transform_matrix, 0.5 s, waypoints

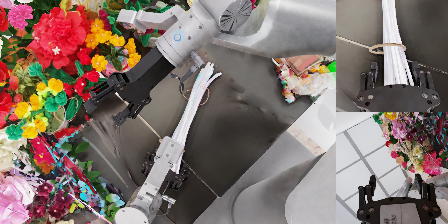R 361 149 293, 12 91 -39, -41 -32 -85, 69. L 254 111 30, 22 -64 -73, -95 -32 0, 62. Camera 162 208 962, 18 -18 -97, -71 -71 0
right matrix: 0.903 -0.413 0.121 0.361 -0.266 -0.316 0.911 0.149 -0.338 -0.854 -0.395 0.293; gripper: 0.069
left matrix: 0.230 -0.948 0.218 0.254 -0.697 -0.317 -0.643 0.111 0.679 -0.004 -0.734 0.030; gripper: 0.062

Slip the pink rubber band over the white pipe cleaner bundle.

right matrix: 0.902 -0.415 0.120 0.361 -0.266 -0.315 0.911 0.149 -0.340 -0.854 -0.395 0.293
left matrix: 0.263 -0.931 0.252 0.241 -0.685 -0.364 -0.631 0.138 0.679 -0.006 -0.734 0.101
